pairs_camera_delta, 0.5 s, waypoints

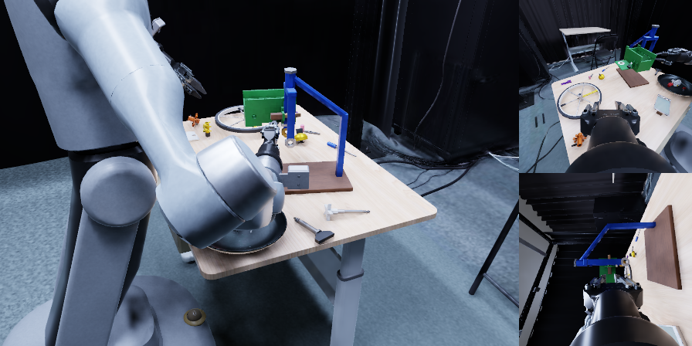R 35 -110 1096, 12 -52 84, 1 85 53, 26. L -181 -246 1397, 75 64 17, -20 47 -86, 47. Camera 628, -1 -87 -49

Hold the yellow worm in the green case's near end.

R: rotation rx=+0.0 ry=+0.1 rz=+0.0 grip=-1 | L: position x=-26 y=+60 z=+69 rotation rx=+2.0 ry=+2.2 rz=+6.1 grip=-1
